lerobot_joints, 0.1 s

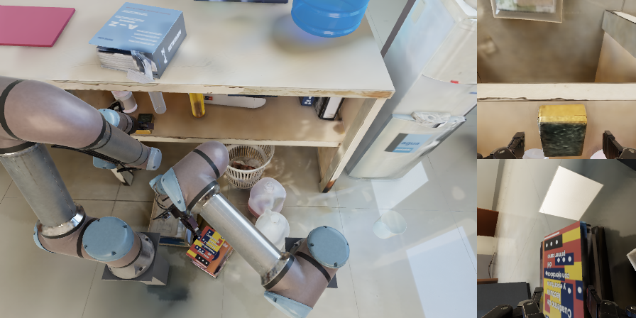R joints 140 -13 70 -87 -85 87, 168 134 112, -62 -61 -49, 27 42 -87, 52. L joints 81 -72 141 -194 -85 -6, 524 385 446, 58 0 -81, 0 100 0, 87. Camera -198 -49 1362, 53 0 -85, 3 -100 2
{"right_j1.pos": 139.7, "right_j2.pos": -12.9, "right_j3.pos": 70.1, "right_j4.pos": -86.9, "right_j5.pos": -85.0, "right_j6.pos": 86.8, "right_grip.pos": 59, "left_j1.pos": 81.4, "left_j2.pos": -72.3, "left_j3.pos": 141.1, "left_j4.pos": -193.7, "left_j5.pos": -84.7, "left_j6.pos": -6.4, "left_grip.pos": 99}

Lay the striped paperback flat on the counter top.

{"right_j1.pos": 139.4, "right_j2.pos": -11.0, "right_j3.pos": 67.2, "right_j4.pos": -84.1, "right_j5.pos": -84.7, "right_j6.pos": 89.0, "right_grip.pos": 59, "left_j1.pos": 81.4, "left_j2.pos": -72.3, "left_j3.pos": 141.1, "left_j4.pos": -193.7, "left_j5.pos": -84.7, "left_j6.pos": -6.4, "left_grip.pos": 100}
